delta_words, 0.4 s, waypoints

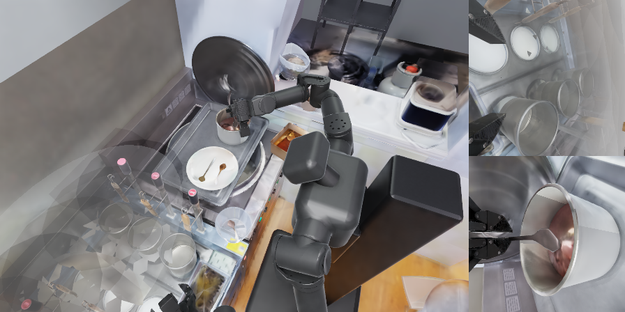R -17 960 1040, -18 62 76, -96 7 -28, 10. L -242 1056 190, -56 59 59, 73 1 68, 108. Camera 1187, 0 80 61, 100 0 0

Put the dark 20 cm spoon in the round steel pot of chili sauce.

R right 1 down 47 near 2 tipaway 0 close 10
